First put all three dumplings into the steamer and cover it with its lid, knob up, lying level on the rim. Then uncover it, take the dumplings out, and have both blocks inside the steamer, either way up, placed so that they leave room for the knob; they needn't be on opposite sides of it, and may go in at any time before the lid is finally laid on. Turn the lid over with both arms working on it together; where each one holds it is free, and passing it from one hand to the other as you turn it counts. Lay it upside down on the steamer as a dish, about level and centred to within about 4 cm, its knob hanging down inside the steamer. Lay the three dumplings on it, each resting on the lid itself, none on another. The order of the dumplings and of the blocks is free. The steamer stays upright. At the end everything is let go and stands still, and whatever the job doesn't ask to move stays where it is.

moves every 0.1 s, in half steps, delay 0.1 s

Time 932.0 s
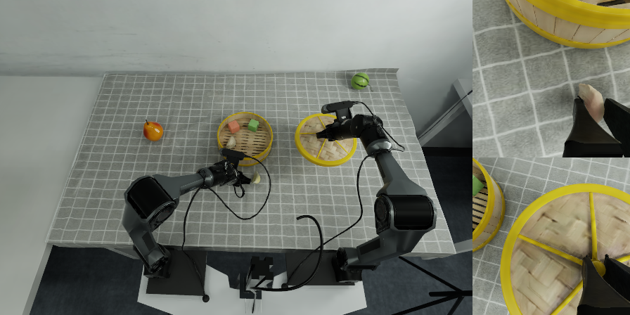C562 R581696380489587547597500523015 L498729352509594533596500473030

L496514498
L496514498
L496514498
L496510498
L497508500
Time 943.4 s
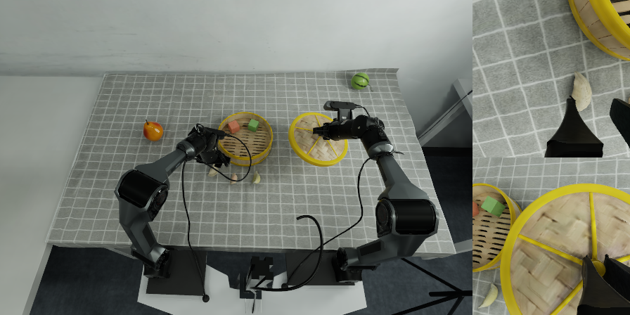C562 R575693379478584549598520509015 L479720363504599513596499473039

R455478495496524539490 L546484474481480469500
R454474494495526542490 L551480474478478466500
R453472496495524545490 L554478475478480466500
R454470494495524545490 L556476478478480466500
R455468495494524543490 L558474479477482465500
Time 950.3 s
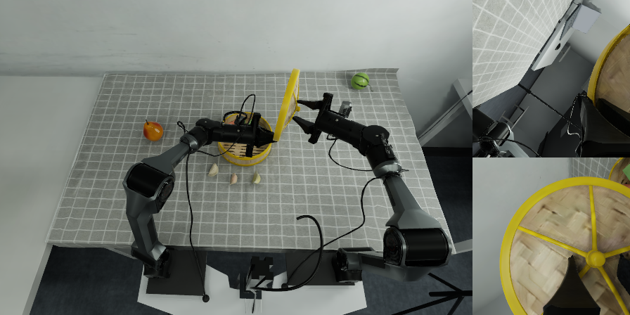C562 R546656375430528566482582445044 L534679365597523505517418554008

R505500503 L502492493
R505500503 L502492493
R530496489 L502494496
R556492473 L502494496
R564492464 L502494499
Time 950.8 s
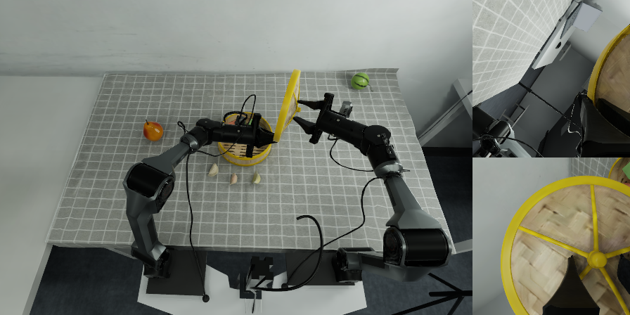C562 R548655374429528565482582445045 L534679364597523503518418554008

R548522464503500482500 L498494507
R528552467505498465500 L496494511
R519572469508496453500 L496496511
R519576472508494450500 L496496511
R524574476510494448500 L495498509
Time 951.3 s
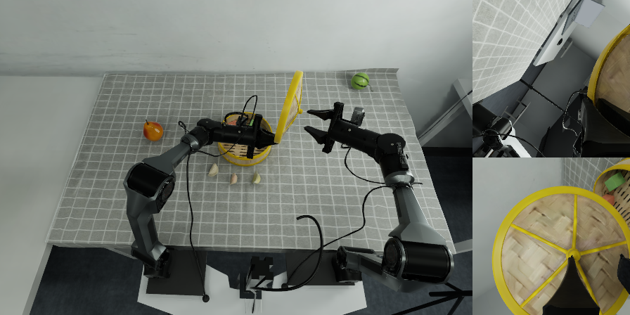C562 R554660366431535563496585448045 L535678363597522501518418554008

R524572476513494449500 L496500508
R527568476513492449500 L493522501506504513493
R530566476513492449500 L486542496511510527493
R531564475513490449500 L481558495517514537493
R533562474514490450500 L475568497518514542493
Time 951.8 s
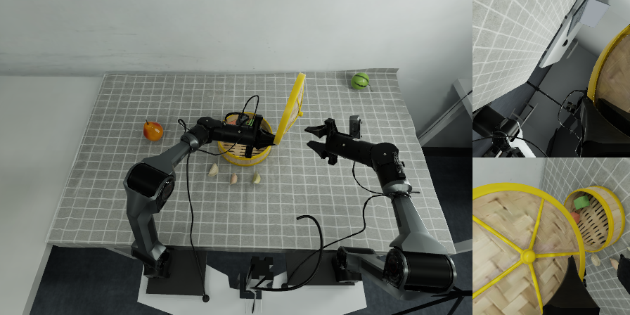C562 R557672360439552560527585455045 L534681362596529499526417549008

R534560475514488450500 L468570502519512543493
R535558477514486450500 L463568509519510543493
R535554477514486450500 L458564515519510543493
R535552477516484449500 L457562519521508542493
R537550478517484451500 L450558524521508542493
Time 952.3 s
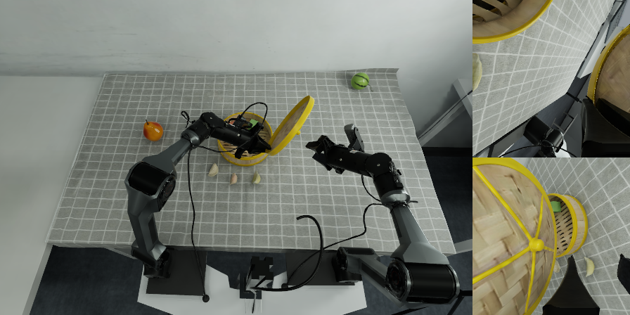C562 R561683354450564558557575466045 L527693362583555495554422532008

R538548480515482452500 L447556530524506542493
R538544480515482452500 L444550535524504542493
R538542480515480452500 L440546540524504542493
R538540480516480453500 L438540547525502541493
R539538481516480453500 L436536551527502543493
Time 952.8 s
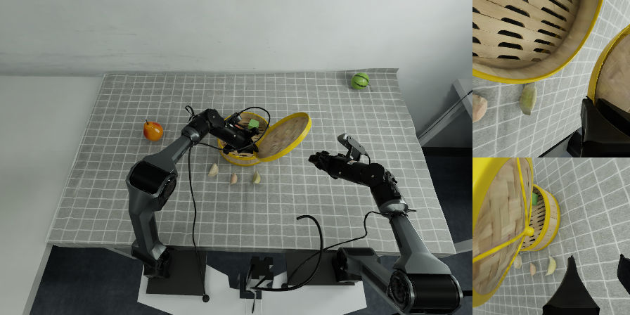C562 R566691348461573557580557482045 L517702367564577499576437515008

R537536483516478453500 L434530555528500541493
R539534484516478453500 L432524559528500541493
R539532484516476453500 L432518562530500540494
R537530486515476455500 L429512565531500539494
R534526485515474455500 L429504568533498538494
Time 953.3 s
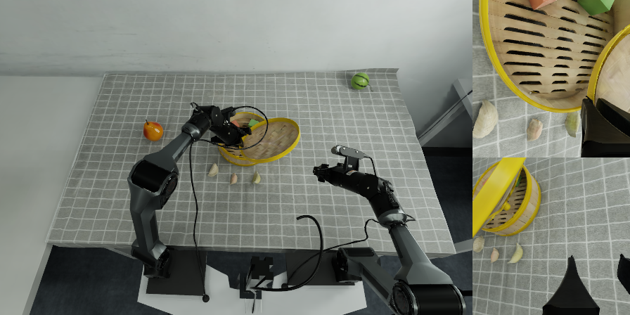C562 R570697344471577557593536499045 L505707375543590510590457501007

R534526485515474455500 L431498571533498538494
R532522489516474459500 L435490570533498535494
R529518492514478463500 L443486564529498530494
R525514496513480469500 L453486556524496524494
R518508501511488478500 L470490539517496515494
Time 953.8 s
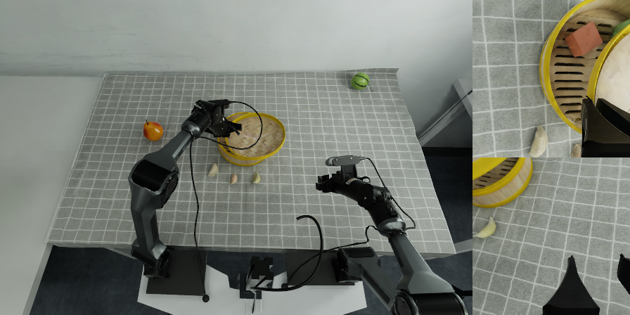C562 R575703340481580557598509520045 L491706387518594528598484491007

R514504504510494487500 L476490534516496510494
R509500505508498491500 L479490532516496510494
R509500505508500494500 L479488532516496510494
R509500505506500495500 L484486531515496509494
R508500507506502498500 L487488528513496507494
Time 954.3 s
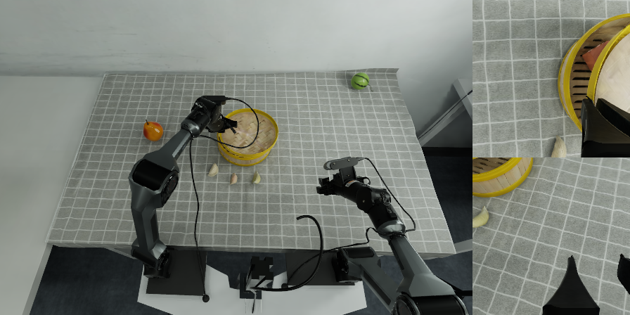C562 R576703339484580558597502525045 L485705392509593535599494490007

R507498505 L487490526512496506494
R505498503 L489490524512498506494
R504500502 L489490524512498506494
L492490522512498503494
L495492519511496501494
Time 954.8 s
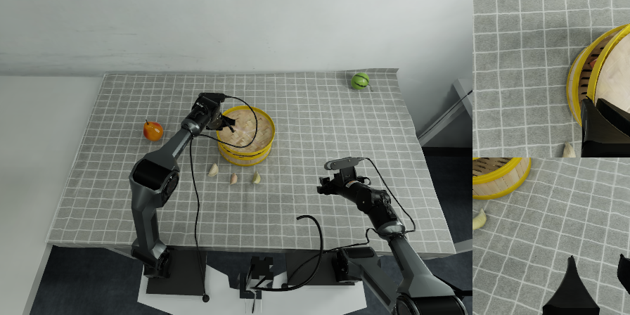C562 R577703340484579560597501525045 L483704394505592538599499489007

L498494517509496498494
L500496513507496499494
L500496513506496498494
L500496513506496498494
L500496510
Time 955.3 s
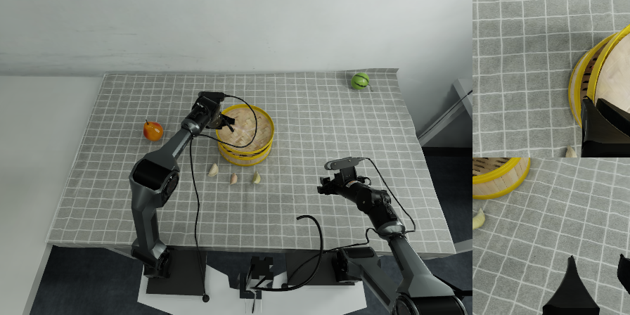C562 R577703340485579560597500525045 L483703395504591540600500490007

L501498507
hold
hold
hold
hold
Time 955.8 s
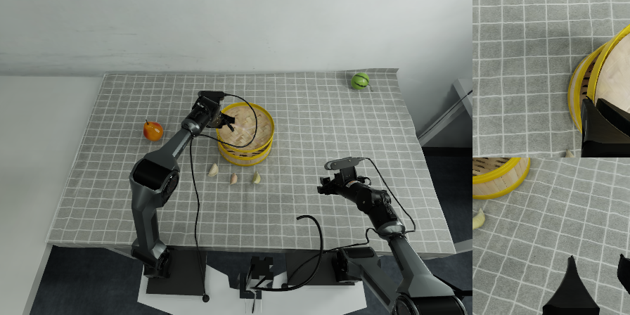C562 R577703340485579560597500524045 L483703396504591542600499491007

hold
L500512500502500499494
L500526500503500497494
L500536500503500495494
L499536498
L500530497502502496494
L500520497
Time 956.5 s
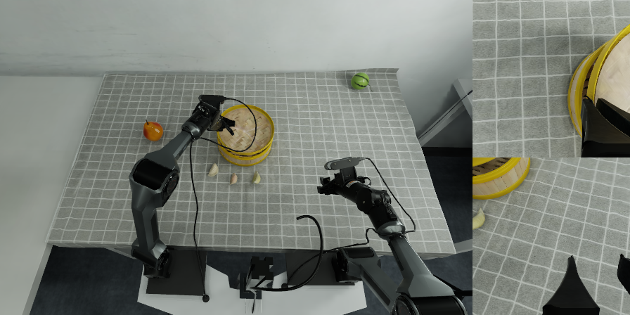C562 R577703340485579560597500524045 L483708397506590544600498490007

L502518496502500496494
L501518494
L501520494
L499514496
L499512496500500497494
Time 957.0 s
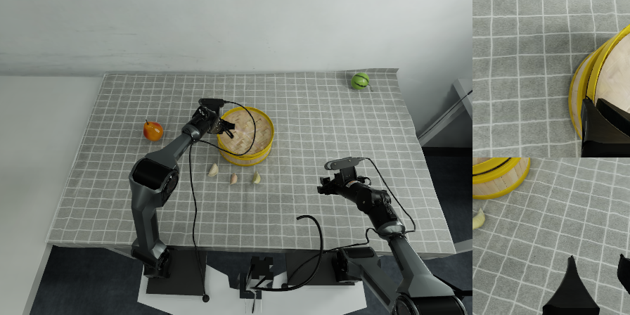C562 R577703340485579560597500524045 L483711397508589545599496490007

L499514496
L499512496
L499508496
L499508493497500500524
L499508493497500500524
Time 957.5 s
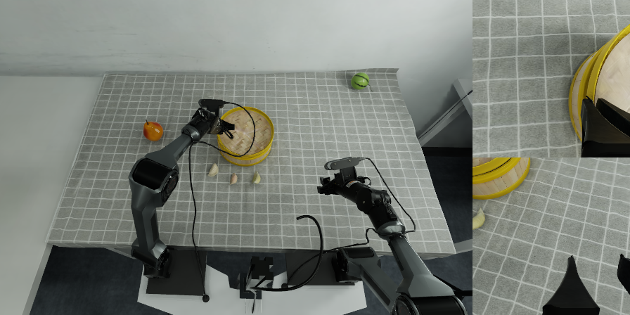C562 R577703340485579560597500524045 L483712397509588547599496490010

L499508493497500500517
L498508491
L498508491
L498506494
L499504496
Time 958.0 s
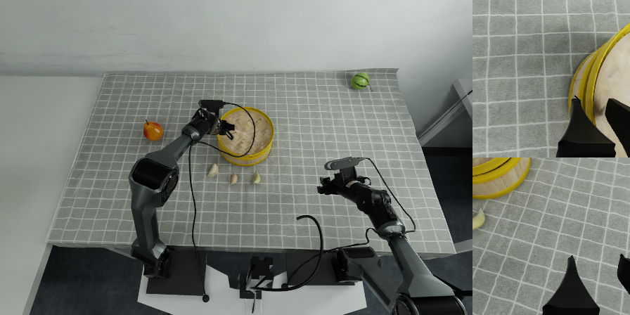C562 R577703340485579560597500524045 L483713397509588546599495490029

hold
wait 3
L498462491
L497424484
L493420459497504503528
L490432439497508503528
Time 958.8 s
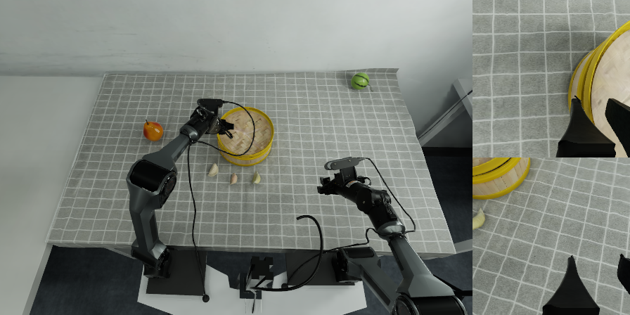C562 R577703340485579560597500524045 L482708395509589545599495491035

L491454425494510505515
L492486414492512506500
L493506408491512508500
L492516407491514508500
L497512438494510505500
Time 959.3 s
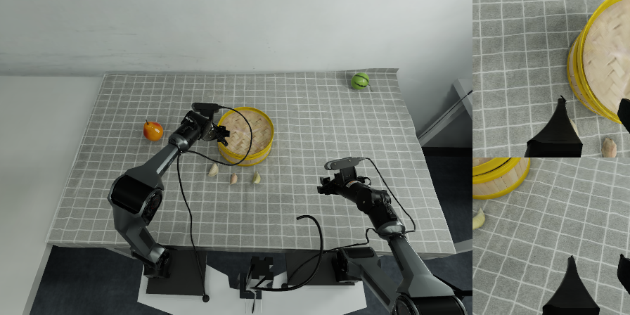C562 R577703340485579560597500524045 L479700380509590542599497486056

L497522446495510504500
L498534443495512504500
L498544437494512505500
L501532453497510503500
L504528466498510501500
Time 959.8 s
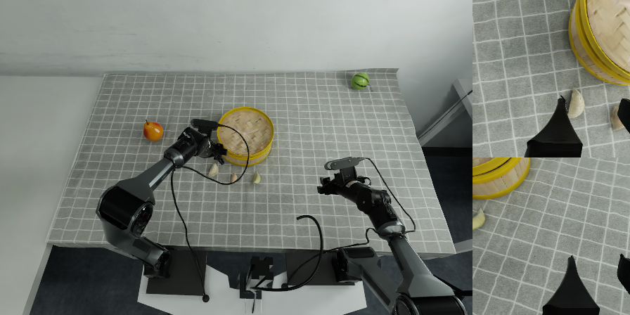C562 R577703340485579560597500524045 L477707366508593536598499480056

L504528473500508503500
L504528476500510503500
L505524481500508503500
L503518485501506502500
L504514489501506502500
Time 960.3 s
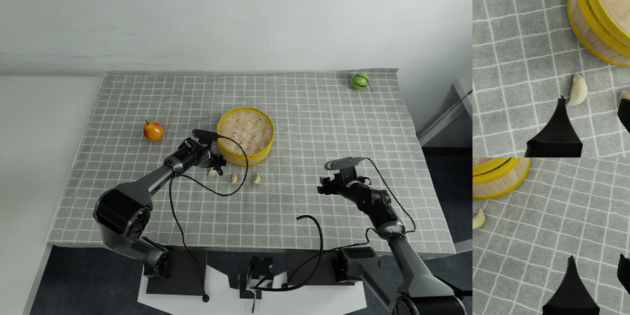C562 R577703340485579560597500524045 L477713360508594533597499477056

L502512490501506502500
L504512492501506502500
L504512492501506502500
L504512492501506502500
L503506495
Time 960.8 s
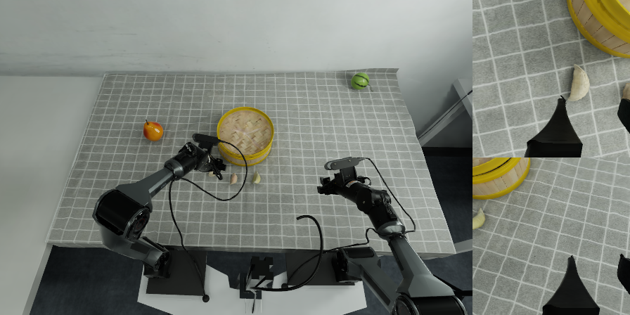C562 R577703340485579560597500524045 L477716358509594532597499475056

L503502497
L504498499
L506498501
L506498501
L504498502
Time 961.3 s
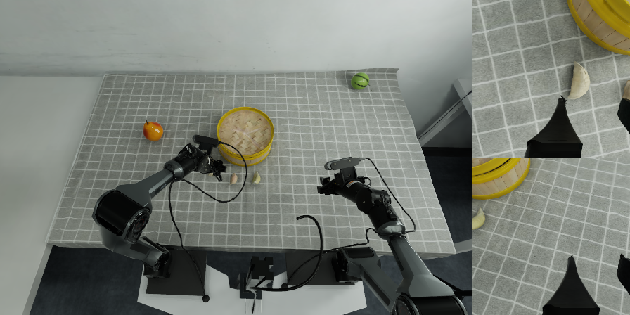C562 R577703340485579560597500524045 L477716357509594532597499475056

hold
hold
hold
hold
hold
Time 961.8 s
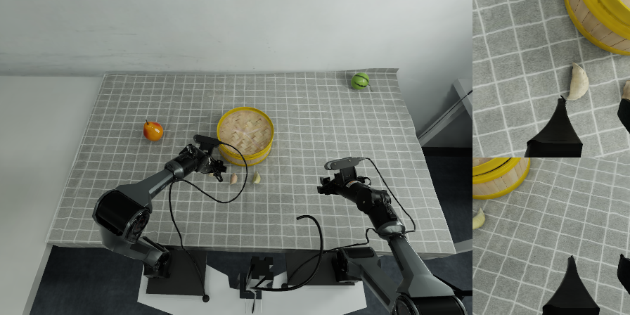C562 R577703340485579560597500524045 L477716357509594532596500473056

L497528512500506500500
L494554525500512500500
L495574529500512500500
L498582527497506500500
L502566522
L503550516
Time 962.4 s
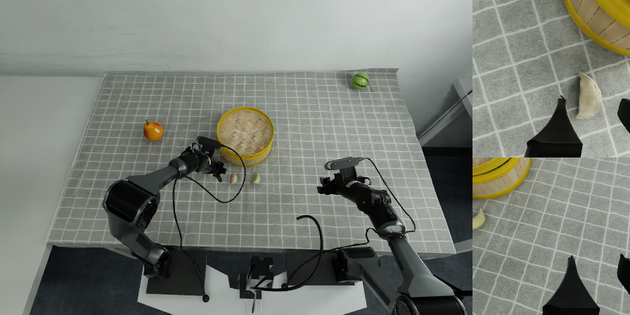C562 R577703340485579560597500524045 L477726362511594533594501466056

L499530508497498500460
L497518503497496500460
L496512501497496500460
L494510499497496500477
L493510501497496500482
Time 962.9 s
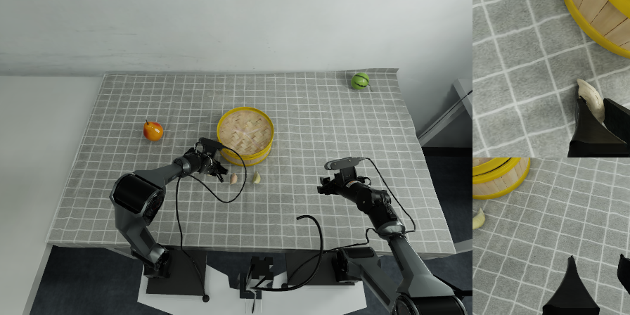C562 R577703340485579560597500524045 L478730363512594533594501465019

L492510499497496500482
L494508499497498500482
L496464498
L496418495
L497376497
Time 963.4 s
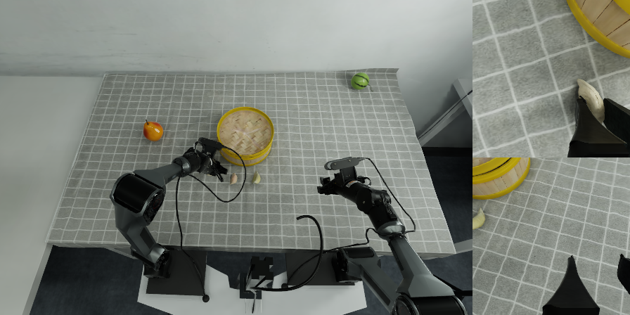C562 R577703340485579560597500524045 L478729363512594532594500466019

L499352498
L499394498
L499442496
L498478494
L500488497
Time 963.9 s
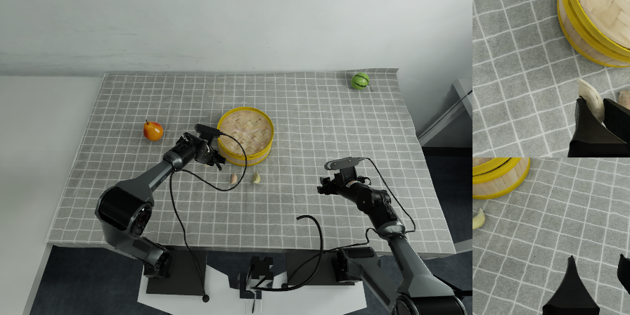C562 R577703340485579560597500524045 L477711363511594532594500466019

L502486499
L502486499
L502488499
L501490502
L501494502
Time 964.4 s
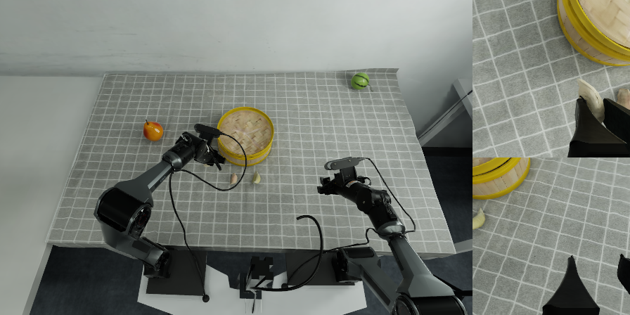C562 R577703340485579560597500524045 L477710363511594531594500466019

hold
hold
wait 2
L514480524500498500490
L530462550500496500490
L539464568
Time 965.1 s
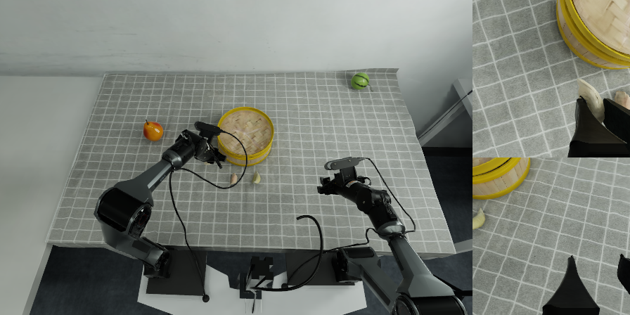C562 R577703340485579560597500524045 L479707365512594533594500466019

L544480570498494501490
L544494567497496503490
L547502568497496503490
L545506569497496503490
L545510569
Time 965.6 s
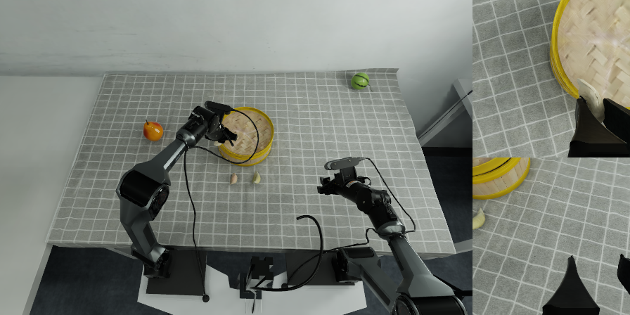C562 R577703340485579560597500524045 L488701381512593534595499469019

L545512569497494503490
L546516571497494503490
L545516569
L535532556
L527544543
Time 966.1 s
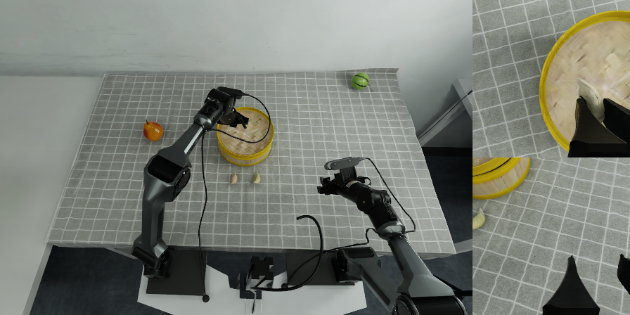C562 R577703340485579560597500524045 L497702397511594534596499471019

L521548532497498503490
L517544525
L513530516
L508528509
L505528506
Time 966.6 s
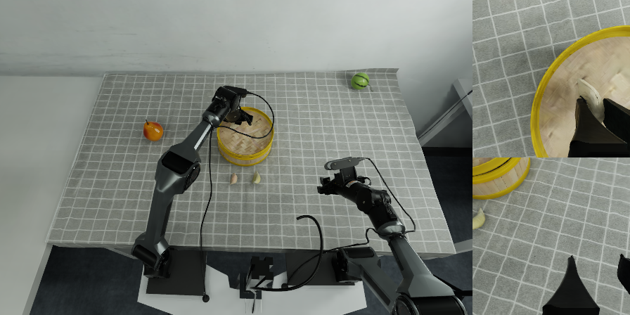C562 R577703340485579560597500524045 L500709403510594532596499472019

L505528506
L506530508
L506530508
L506528511
L505528509
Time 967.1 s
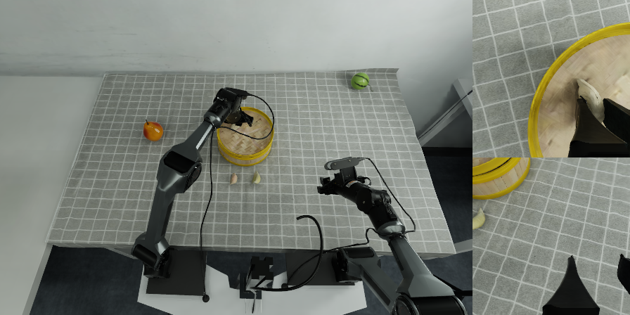C562 R577703340485579560597500524045 L501712404510594532596499472019

L504526505503496500519
L503522503501496502519
L503520503501498502515
L503512503
L504512502
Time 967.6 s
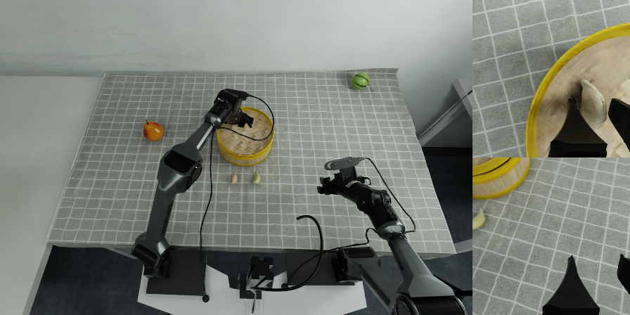C562 R577703340485579560597500524045 L501714404510594532596499473036

L504512502
L503512500
L503510500
L502508499
hold
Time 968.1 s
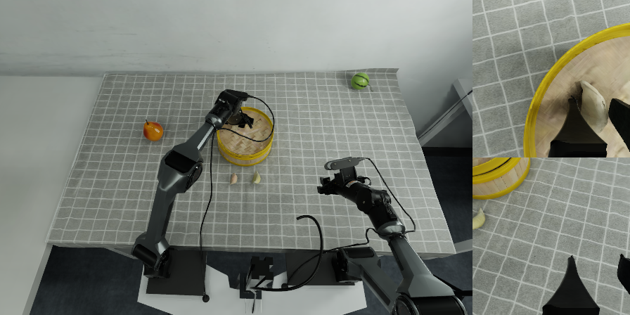C562 R577703340485579560597500524045 L501715405509594533596500473036

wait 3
L497462490
L495424478
L500400446500500500521
L507382420503500497521
L517414409506500498511
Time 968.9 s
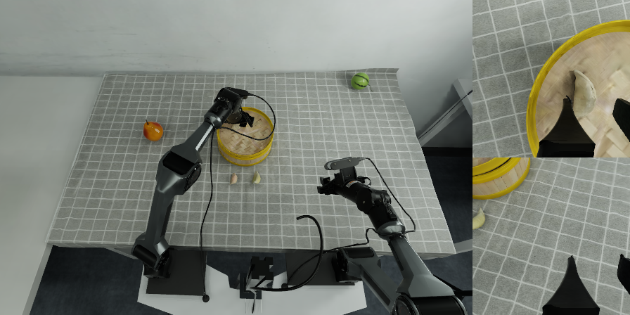C562 R577703340485579560597500524045 L501706400509594533596500473051

L520452407
L521482411503498497500
L515488442
L516488446506498495500
L518488439507500497500
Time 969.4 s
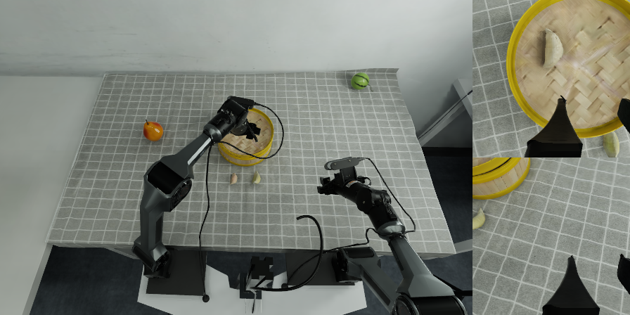C562 R577703340485579560597500524045 L505699382509594534596500473056

L524490424507500497500
L519488444506500498500
L519496447505498496500
L518506442505498496500
L520516430506498498500
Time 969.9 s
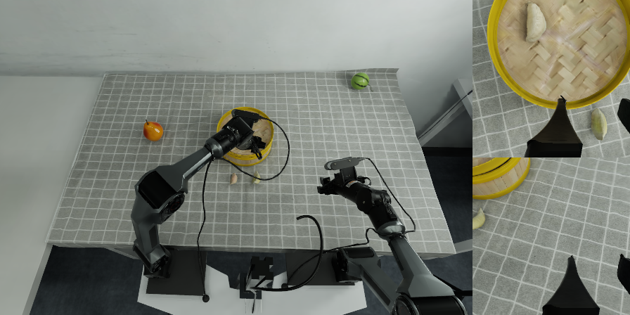C562 R577703340485579560597500524045 L509700369510593536596501473056

L517510448506500498500
L516518453505500496500
L516528453506500495500
L519536447506498495500
L516528459505498496500
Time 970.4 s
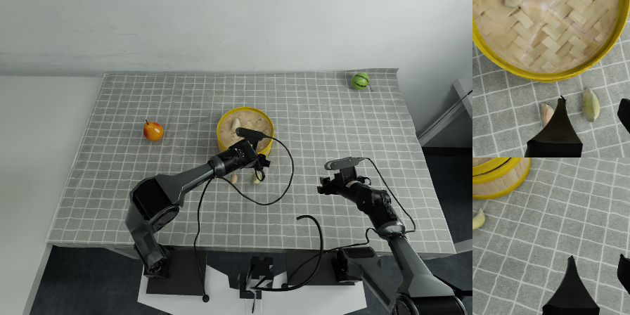C562 R577703340485579560597500524045 L513706357510592538596501472056

L514522466505498496500
L512518473505500496500
L508516475
L509512480
L507508484
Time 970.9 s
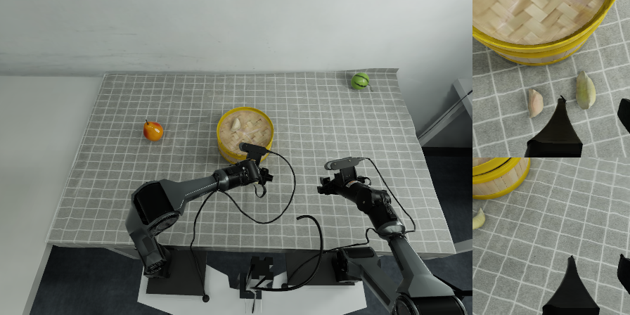C562 R577703340485579560597500524045 L515713349511591540596501473056

L506506488
L504506489503498497500
L504504489
L504504489
L504506492
